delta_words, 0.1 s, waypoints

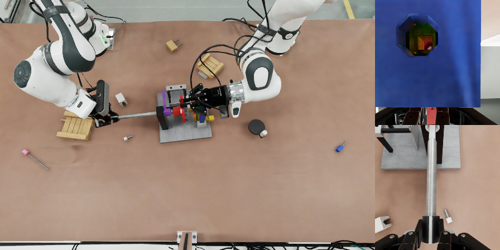R -321 756 313, 33 94 4, 12 0 -99, 26. L -30 692 344, -98 17 -11, 11 0 -99, 17. Camera 932, -2 94 34, 100 2 0

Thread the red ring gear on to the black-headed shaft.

R right 1 tipaway 0 close 26 L left 1 away 1 tipaway 0 close 17
